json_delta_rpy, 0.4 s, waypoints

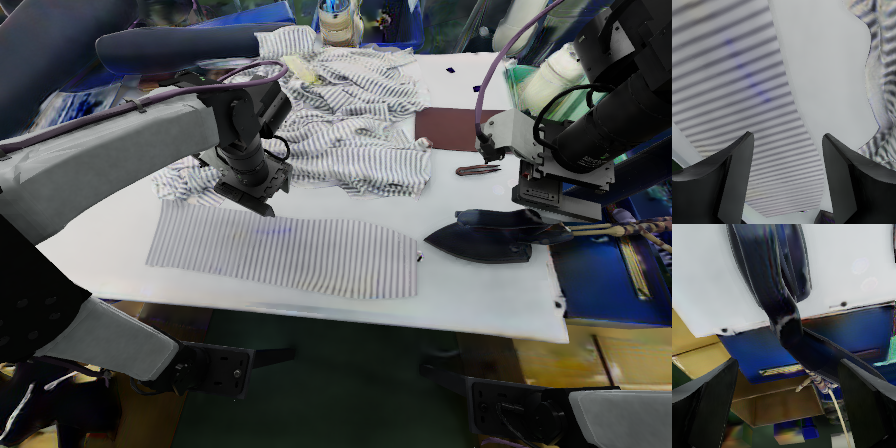R 313 -272 194, 9 8 -99, 98 -18 7, 83. L 322 188 95, 11 20 -97, 94 -33 4, 56. Camera 72 2 566, 40 11 -91, 11 -99 -7

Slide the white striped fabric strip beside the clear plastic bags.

{"right": {"position": {"x": 4.1, "y": 9.7, "z": -25.4}, "rotation": {"roll": -4.6, "pitch": 5.2, "yaw": 15.8}, "grip": 0.94}, "left": {"position": {"x": 1.0, "y": -28.2, "z": -41.9}, "rotation": {"roll": -1.3, "pitch": 3.4, "yaw": 14.6}, "grip": 0.58}}
